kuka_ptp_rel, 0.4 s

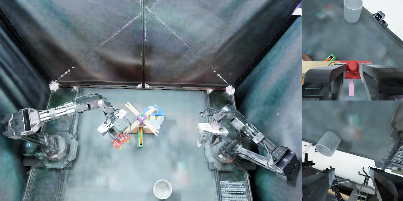R joints -49 -42 43 35 101 40, -13 -313 236, -55 28 -79, -2 -94 -33, 51. L joints 23 -7 13 -34 76 69, 30 100 248, -46 -35 -81, -72 69 11, 19. Camera -253 -18 1228, 43 -3 -90, 1 -100 3

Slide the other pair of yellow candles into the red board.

R: PTP_REL {A1 15.45, A2 -5.44, A3 -4.52, A4 -13.05, A5 -2.05, A6 8.31}
R: GRIP(52.5)
L: PTP_REL {A1 0.02, A2 0.00, A3 -0.01, A4 -0.05, A5 0.05, A6 0.00}
L: GRIP(0.0)
